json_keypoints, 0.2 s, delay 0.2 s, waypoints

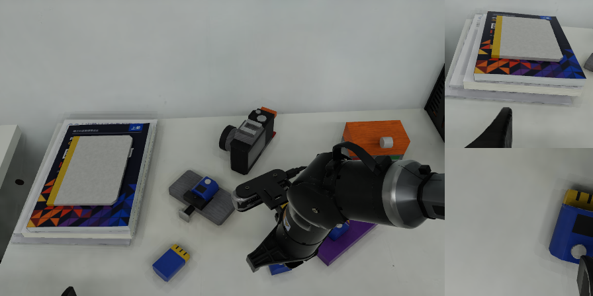R 269 -44 48, 14 9 -99, 48 -88 -1, 0. L 173 282 141, 94 -9 -33, -6 -99 11, 100. Camera 6 29 581, 67 3 -74, 0 -100 -4
{"right": {"points": [252.1, -55.3, 165.9, 264.6, -35.4, 47.8, 274.2, -52.9, 47.5]}, "left": {"points": [60.2, 293.2, 180.3, 169.7, 222.8, 147.7, 176.5, 341.7, 134.4]}}

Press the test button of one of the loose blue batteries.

{"right": {"points": [251.8, -50.6, 174.5, 266.9, -29.1, 57.0, 276.6, -46.5, 56.8]}, "left": {"points": [60.2, 293.2, 180.4, 169.7, 222.8, 147.8, 176.6, 341.7, 134.5]}}
